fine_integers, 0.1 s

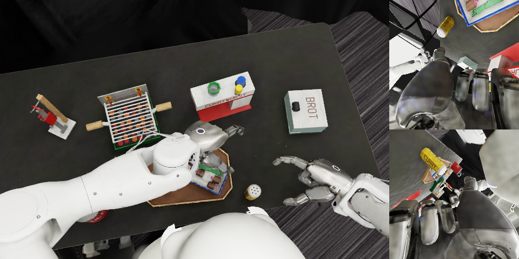R 296 -205 137, -10 87 -49, -99 -11 2, 91, tips -56 -50 201, -54 -157 200, -17 -80 100, 3 -81 94, 21 -87 83. L 391 -72 161, -17 -47 -87, 93 -37 2, 92, tips -49 53 199, -50 161 198, -12 79 100, 8 81 93, 26 87 83. Camera 179 44 1070, 30 -3 -95, -9 -100 0
29638,-20527,13698,-16697,15187,10001,9106,-5578,-5000,20112,-5362,-15679,19988,-1716,-8005,9989,309,-8120,9352,2136,-8684,8287,39067,-7226,16096,22952,15550,-6024,9164,-4910,5306,19950,-5001,16107,19807,-1238,7948,10037,753,8118,9337,2558,8699,8257

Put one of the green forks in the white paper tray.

done
